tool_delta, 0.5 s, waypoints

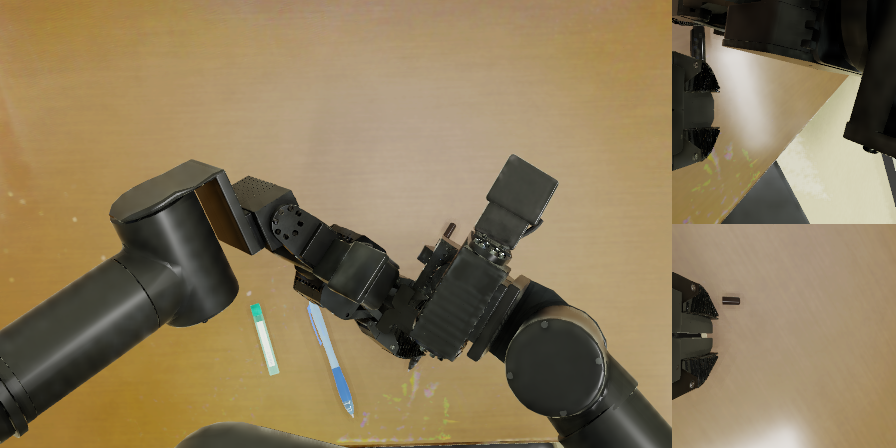R 143 1003 141, 16 95 26, 85 0 -53, 4. L 94 996 68, 67 63 -40, -53 2 -85, 0. Camera 1019, 0 98 18, 100 0 0

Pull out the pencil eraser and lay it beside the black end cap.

R501500500500500500515 L487506501500498498500
